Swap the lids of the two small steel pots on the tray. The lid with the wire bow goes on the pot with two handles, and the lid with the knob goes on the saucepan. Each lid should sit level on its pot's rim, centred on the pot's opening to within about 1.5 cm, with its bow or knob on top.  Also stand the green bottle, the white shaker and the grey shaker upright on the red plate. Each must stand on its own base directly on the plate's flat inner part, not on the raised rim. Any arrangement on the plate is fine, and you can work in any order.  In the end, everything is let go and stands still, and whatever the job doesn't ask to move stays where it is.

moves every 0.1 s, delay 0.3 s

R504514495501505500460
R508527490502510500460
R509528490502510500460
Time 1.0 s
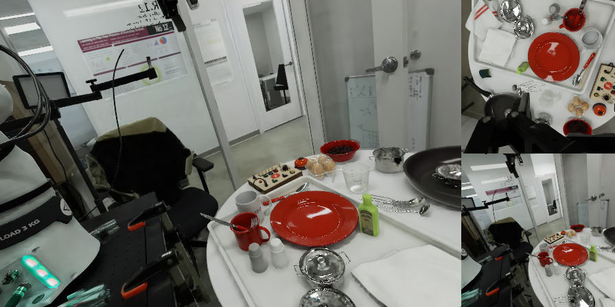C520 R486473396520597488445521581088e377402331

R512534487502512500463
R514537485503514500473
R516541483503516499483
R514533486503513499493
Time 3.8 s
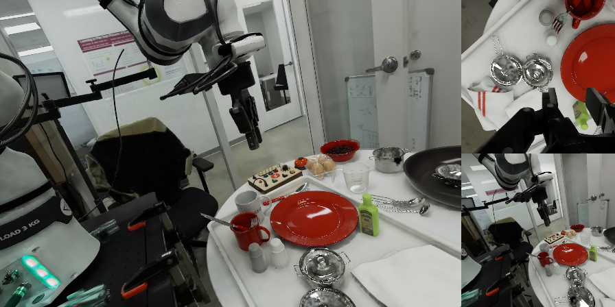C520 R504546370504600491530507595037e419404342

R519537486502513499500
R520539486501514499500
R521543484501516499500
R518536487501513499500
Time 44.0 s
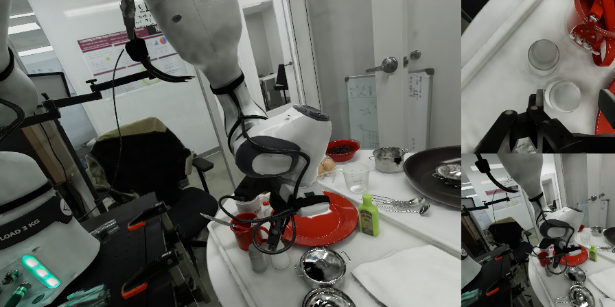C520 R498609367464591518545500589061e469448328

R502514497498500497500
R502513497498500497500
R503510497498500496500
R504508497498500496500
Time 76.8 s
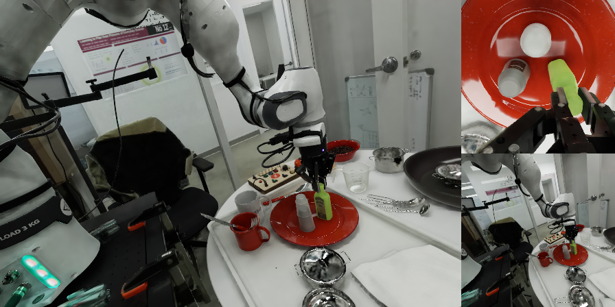C520 R541600398500600500592500539019e464453370

hold
R499498499500500501540
R499498499500500501540
R499496499500500501540
R499494500500500501540
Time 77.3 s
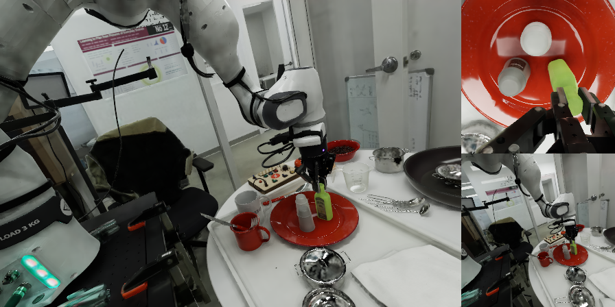C520 R541600398500600500592500539020e464453370

R500478500500500500540
R499462500500500501540
R494442498500500501530
R487428495500500502521
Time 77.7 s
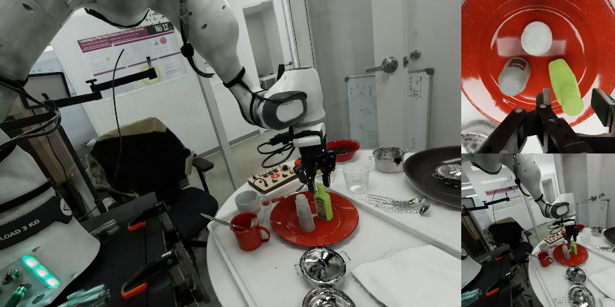C520 R541600398500600500592500539053e463452370

R476421491500500502511
R467419487
R469442488
R475465490
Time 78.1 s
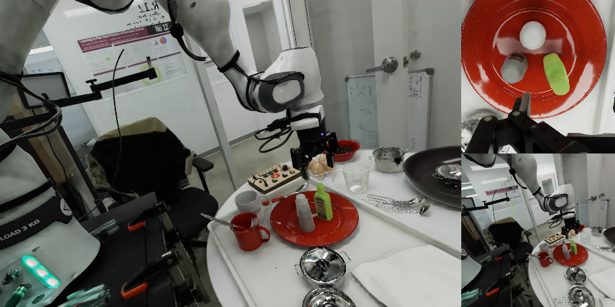C520 R542583398502600501592498538088e458441367

R484485493
R491497495
R496501497
hold
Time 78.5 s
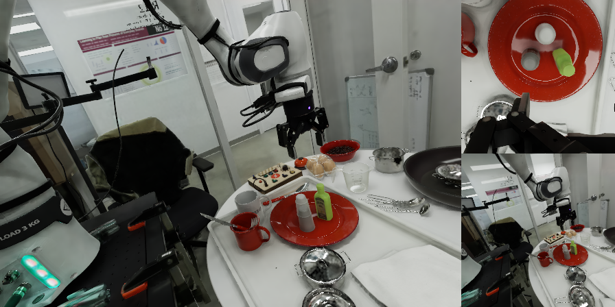C520 R535569396501600502593498538088e451429364

R501498501
R502497502
R503497502
R503497502
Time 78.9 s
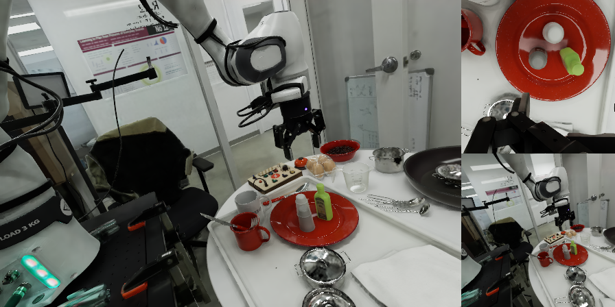C520 R533569395500600500592500538088e450428363

R503498502
R502499501
hold
hold
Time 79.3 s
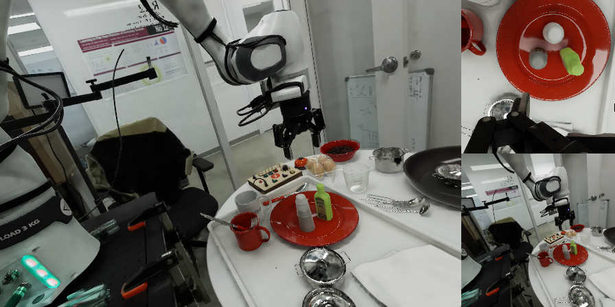C520 R534569395500600500592500538088e450428363

hold
hold
hold
hold
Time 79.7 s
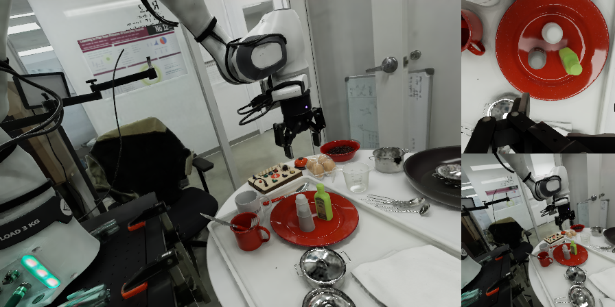C520 R534568395500600500592500538088e450428363

hold
hold
hold
hold
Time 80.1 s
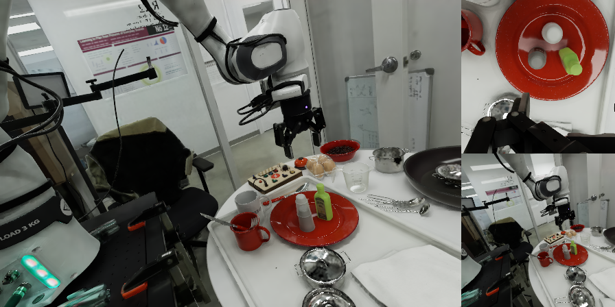C520 R534568395500600500592500538088e450428363

hold
hold
hold
hold
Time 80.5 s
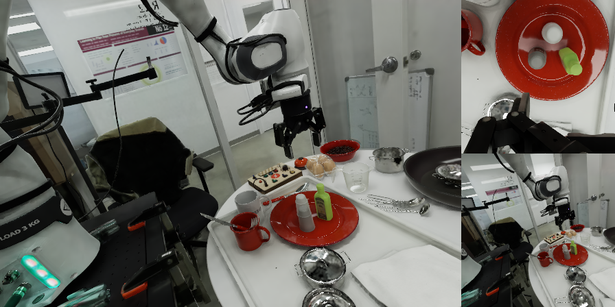C520 R534568395500600500592500538088e450428363

done
